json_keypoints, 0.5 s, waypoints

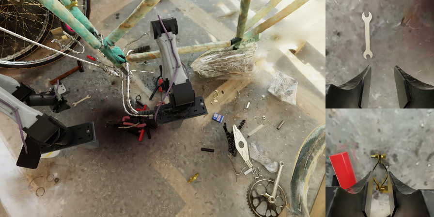R 236 -258 23, 49 -24 -84, -43 -90 1, 23. L 234 316 106, 18 -56 -81, -94 -33 2, 39. Camera -179 -111 988, 29 -7 -96, -24 -97 0
{"right": {"points": [177.5, -228.9, 123.5, 245.8, -238.5, 22.9, 227.2, -277.9, 23.5]}, "left": {"points": [212.0, 383.9, 202.8, 205.8, 306.4, 106.7, 261.6, 325.9, 105.5]}}

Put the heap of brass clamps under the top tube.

{"right": {"points": [180.6, -229.0, 125.7, 246.9, -249.2, 27.2, 238.4, -267.3, 27.2]}, "left": {"points": [211.9, 383.8, 202.7, 205.6, 306.3, 106.6, 261.6, 325.9, 105.4]}}
